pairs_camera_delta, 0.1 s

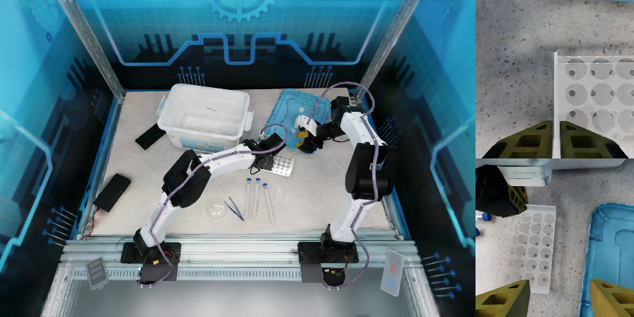R 231 -65 988, -68 23 70, 20 -85 48, 40. L 94 7 1048, 13 3 99, 96 26 -13, 2. Camera 959, 0 -50 -87

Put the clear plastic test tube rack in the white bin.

R: position x=+0 y=+0 z=+0 rotation rx=-0.1 ry=-0.1 rz=+0.0 grip=+1 | L: position x=+1 y=-19 z=-33 rotation rx=+0.5 ry=+0.8 rz=-0.9 grip=-2
